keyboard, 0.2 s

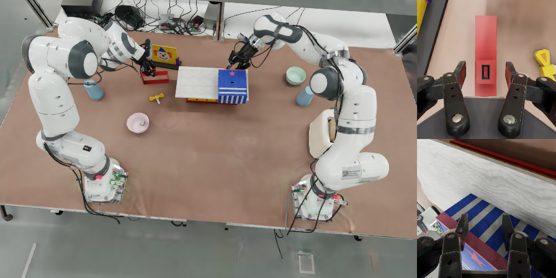R 145 1029 866, -60 72 -34, 77 64 -3, 40. L -301 1093 906, 42 91 4, 11 -1 -99, 50. Camera 1190, 2 92 40, 100 -2 0

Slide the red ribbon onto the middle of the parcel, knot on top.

R> x1 L> x1
